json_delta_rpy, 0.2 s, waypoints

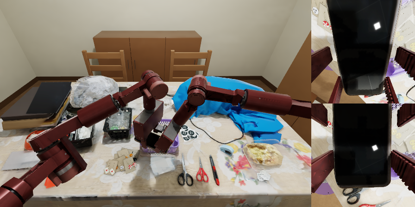R 507 -29 123, 18 32 -93, 88 -48 0, 76. L 536 22 125, -1 1 -100, 87 -49 -1, 92. Base. Camera 96 0 650, 80 0 -60, -1 -100 0

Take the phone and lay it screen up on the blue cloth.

{"right": {"grip": 0.38}, "left": {"position": {"x": 3.6, "y": 5.1, "z": 19.8}, "rotation": {"roll": -0.1, "pitch": -0.2, "yaw": 0.1}}}
